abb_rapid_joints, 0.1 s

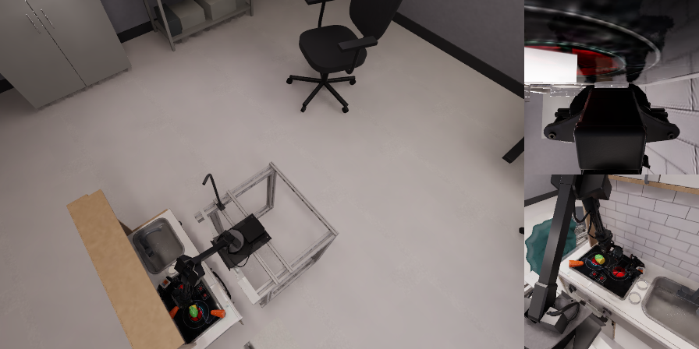R joints 15 45 22 100 -65 156, 335 -55 20, 25 -85 -46, 96 27 1, 41. Camera 106 360 1350, -29 -40 -87, -80 59 0
MoveAbsJ [15.4,44.8,22.5,100.4,-64.6,156.0], vmax, fine, tool0;
g_MoveTo 41.1;

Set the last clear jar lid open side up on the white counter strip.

MoveAbsJ [15.4,44.8,21.9,100.8,-64.6,155.9], vmax, fine, tool0;
g_MoveTo 0.0;
